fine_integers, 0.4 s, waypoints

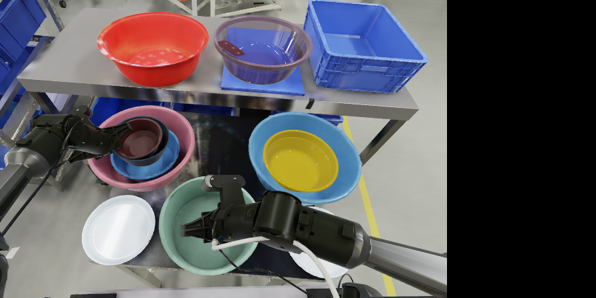R 149 18 208, 24 45 -86, -24 88 40, 16. L 378 284 174, 48 -3 -87, -46 84 -28, 11. Camera -14 8 701, 60 -4 -80, -1 -100 4
14853,1787,20815,-2688,27589,6363,1570,37840,28367,17439,-7361,25516,-2293,1138

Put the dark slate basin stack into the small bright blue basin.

14848,1783,20804,-2688,27592,6362,1487,42101,28976,11167,-7489,25676,-1717,0
